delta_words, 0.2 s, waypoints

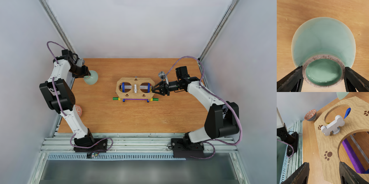R 97 642 396, -94 35 2, 20 49 85, 39. L -386 720 569, 18 92 35, 97 -23 11, 52. Camera 858, 0 86 51, 100 0 0

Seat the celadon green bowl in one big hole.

R left 36 up 33 away 4 tipaway 10 ccw 3 tipleft 8 close 1 L right 31 up 21 away 21 tipaway 9 ccw 4 tipright 8 close 41
